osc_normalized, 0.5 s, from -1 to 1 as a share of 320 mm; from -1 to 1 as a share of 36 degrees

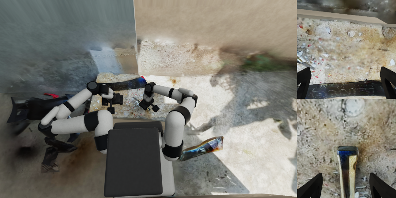R 355 -44 29, 0 0 -100, -72 70 0, 57. L 307 183 191, 1 1 -100, -2 100 1, 89. Camera -180 -23 1201, 46 -3 -89, -4 -100 1

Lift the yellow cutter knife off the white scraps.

[-0.004, -0.003, -0.025, 0.000, 0.004, -0.001, -0.26, 0.000, 0.000, 0.000, 0.000, 0.000, 0.000, -0.99]
